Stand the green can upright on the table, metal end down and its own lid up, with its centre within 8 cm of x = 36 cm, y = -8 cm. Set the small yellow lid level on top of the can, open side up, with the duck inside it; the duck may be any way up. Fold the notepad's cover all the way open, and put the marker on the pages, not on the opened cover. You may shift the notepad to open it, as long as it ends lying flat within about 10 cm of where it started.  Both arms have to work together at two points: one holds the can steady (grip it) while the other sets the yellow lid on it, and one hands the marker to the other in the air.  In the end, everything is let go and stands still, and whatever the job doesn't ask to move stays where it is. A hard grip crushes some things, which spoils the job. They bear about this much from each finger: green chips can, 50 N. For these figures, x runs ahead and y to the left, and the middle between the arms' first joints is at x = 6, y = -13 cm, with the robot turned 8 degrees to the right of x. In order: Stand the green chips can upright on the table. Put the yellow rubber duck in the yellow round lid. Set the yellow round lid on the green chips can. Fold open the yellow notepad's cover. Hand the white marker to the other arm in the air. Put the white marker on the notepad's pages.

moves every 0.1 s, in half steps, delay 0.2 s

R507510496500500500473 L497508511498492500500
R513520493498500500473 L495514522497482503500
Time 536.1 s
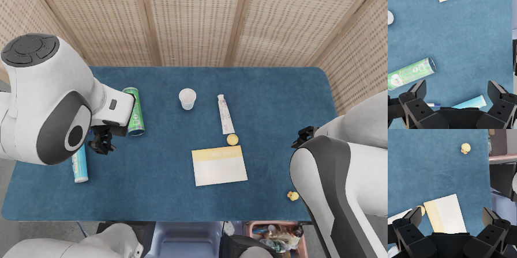C570 R568642280498600498485497401085e552555165 L447638301501600499485500401085e428554185

R524534488498500500477 L490528542495470505500
R529542486498500500487 L489534554493462506500
R537554482 L485540564494456508500
R542562479497498503500 L484542568492452508500
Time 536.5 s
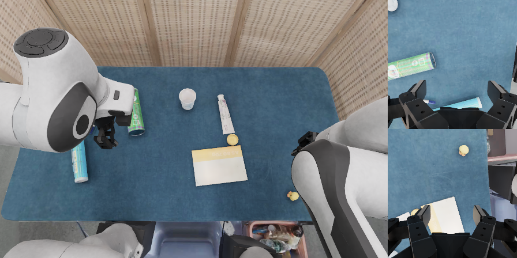C570 R572647277497600496484496401058e552554166 L445643308499600496506496400085e431551195

R545568476 L484542568492452508500
R550570477496500501500 L484542568492452508500
R548570477496500501500 L483542569492452508500
R547570475 L486542566492450508500
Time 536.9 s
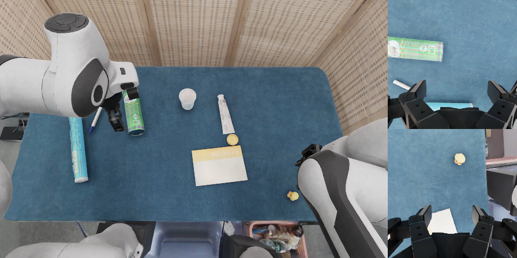C570 R581661272495600494484493401058e553552171 L441653322497599489543492410085e435547217

R550570477496500501500 L484542568492450508500
R549572475 L484542568492452508500
R546574478497498503500 L484542568491450506500
R543574476497498503500 L484542568491450506500
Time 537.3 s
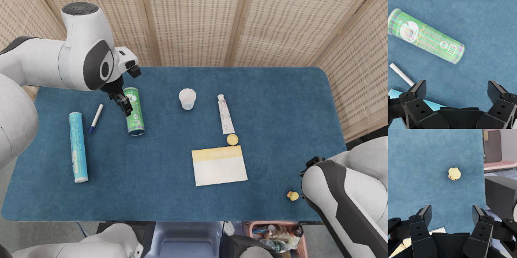C570 R591676267494599491484490402058e556549181 L437662335497598482574490433085e434549238

R530572480 L484540566491452506500
R519568487498500500500 L486540566492452508500
R504558491 L487542563492450508500
R501548496496500501500 L489546561491450506500
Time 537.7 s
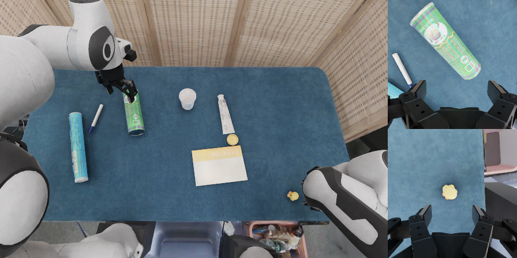C570 R597691262493599489485488402058e561547195 L434672349499597475594492466085e432556257

R496532501 L491550546491450504500
R498522500 L494552534489452507500
R500510502 L502552508491458506500
L507550494493464506500
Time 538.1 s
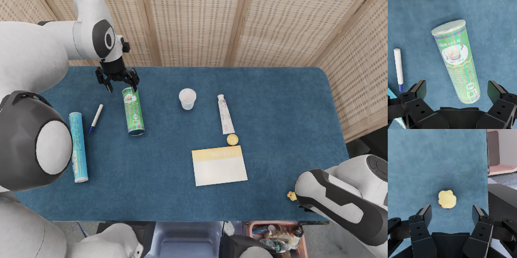C570 R597699261493599487485486402058e565547205 L431683358505595470600496505085e431565271

L507538486497474503500
L502526491499484502500
L501510498500492500500
hold
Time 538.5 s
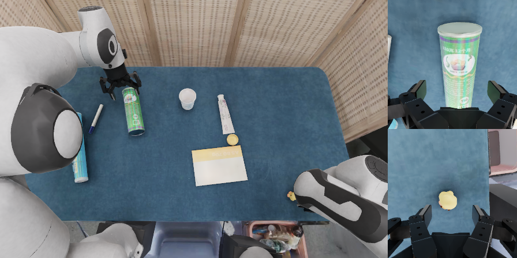C570 R597699261492599487485486402058e565547206 L432691356508594468597500525085e431568275

hold
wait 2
R502510501 L507518494
R503520503 L513536486500502500500
R503528503 L514552482
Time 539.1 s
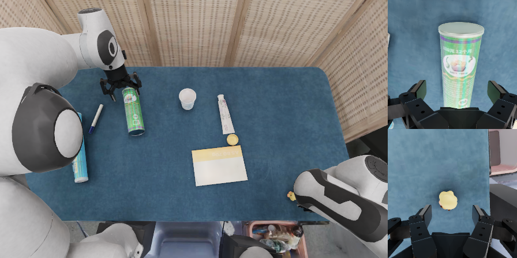C570 R597699261492599487485486402058e566547208 L432692356509594468597500526085e431569276

R501526504 L510552483
R500524502 L504546484
R500522500 L502544485
R500520500 L505538488
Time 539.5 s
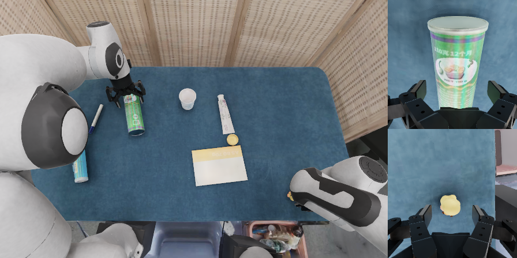C570 R597705262492599487485486402058e567548215 L434702352508594468597500525085e432571278

R500516502 L504532491
R500508502500498502460 L503516495500502500460
R499504502500498502460 L501506498500500500460
R498500500500500500460 L500500500500500500460
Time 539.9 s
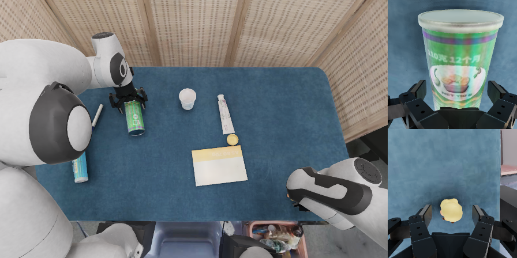C570 R598709262492599487485486402054e568550219 L435709350508594468597500524082e432572279

R498500500500500500460 L500500500500500500460
R498500500500500500466 L500500500500500500460
R498500500500500500476 L500500500500500500460
R498500500500500500477 L500500500500500500460
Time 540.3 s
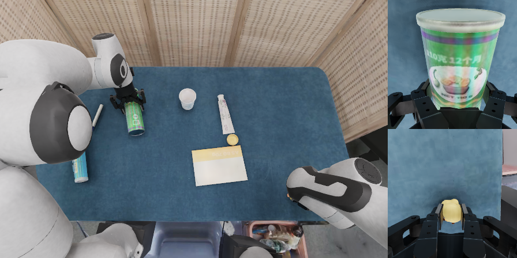C570 R598709262492599487486486402024e569550220 L435709350508594468597500524065e432572280

R498500500500500500477
R498490500 L500480500
R498478500 L500460500
R498460499501500498490 L500422498
R501452496 L499400496
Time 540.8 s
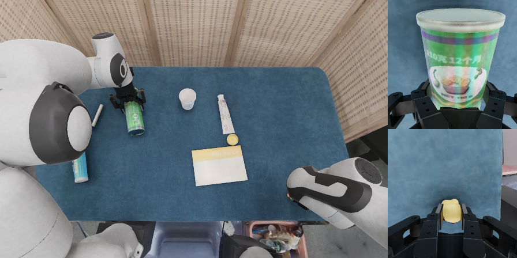C570 R597707262492599487486486402023e568549216 L435705350508594468597499524065e432570277

R496442499501502498490 L512392482508512492490
R491436506502502500490 L525398469518524481490
R470446526503500497490 L533426452524528473490
R453462541 L531448451526530473490
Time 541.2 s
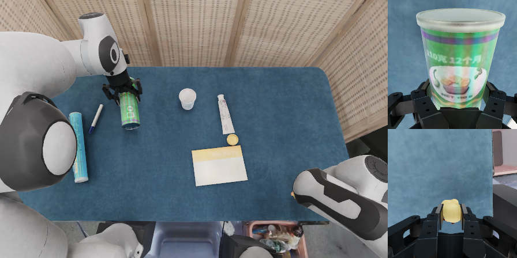C570 R597696264493599489485488402023e564547204 L438683348512596473599492515065e432561265

R439486553503500497490 L534470454526532473490
R440496557 L538474455525532471490
R446504555503500497490 L536474456525532471490
R444506556 L532474457525532471490
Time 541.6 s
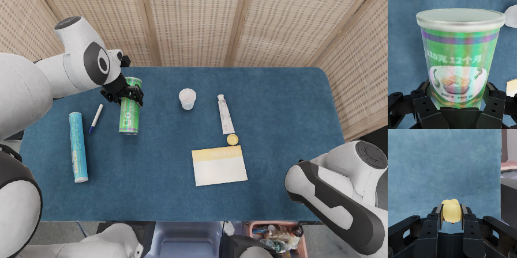C570 R586690274495600492485492401023e561547200 L445675338527595486595471487065e433551247

R443504558503502497490 L534478456525532471490
R445502558 L537482458527532470490
R445504558503500497490 L534486456527530470490
R443506558 L534488456525530471490
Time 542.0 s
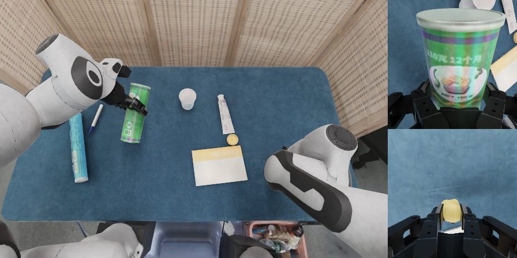C570 R574691286497600494485494401023e560547208 L452670329545589495580457457065e433548234

R442504556501502498490 L537492458525532471490
R444504556502502500490 L535494460525532471490
R445502558504500499490 L535500458525532471490
R445504558 L534502456525532471490
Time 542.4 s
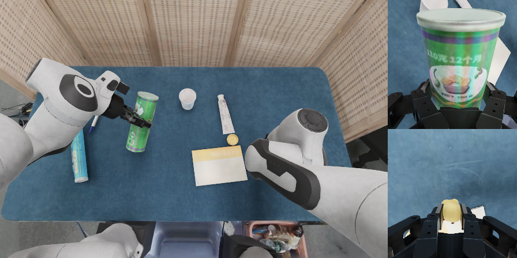C570 R563692296498600496485495401023e558548216 L459669321560580498560453435065e433547228

R447504557503502497490 L535508458525532471490
R449504557 L533512459525532471490
R453504549 L533520460525532471490
R460502543501500498490 L532522463525532471490
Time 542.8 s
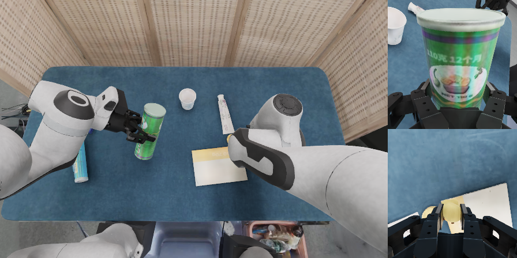C570 R549693310499600499485499401023e555551226 L467670311577564494527460413065e432547229

R471500532 L532526463525532471490
R477500524 L532528463525532471490
R484502519 L532528463525532471490
R486502518501500498490 L532528463524532471490
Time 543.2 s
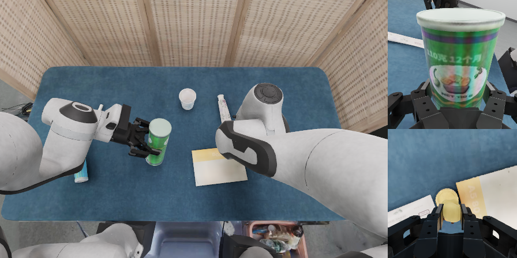C570 R541694317499600500485500401023e553553232 L474676302586548485497476403065e431549239

R494500510 L527522468521528476490
L522520474517524479490
R504498501 L516512483513516486490
L512508489508510490490
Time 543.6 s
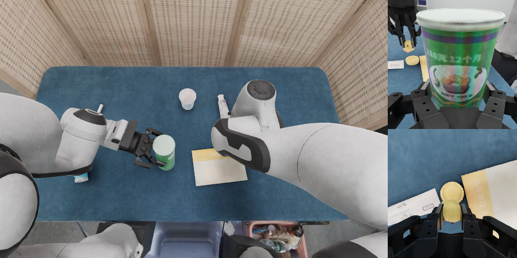C570 R539694319500600500485500401023e553554234 L479681295589537474475492403065e431552250

L505502495505504495490
hold
hold
hold
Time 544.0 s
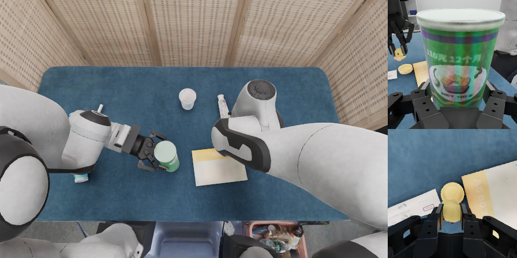C570 R540694319500600500485500401023e553554234 L481683292589533470469499405065e431554255

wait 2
R500502498500510500490 L500500500
R501504498500518500490 L500502500
R501506498500530500490 L500504500
R500508500500538500490 L500506500
R498512500500544500490 L500506502
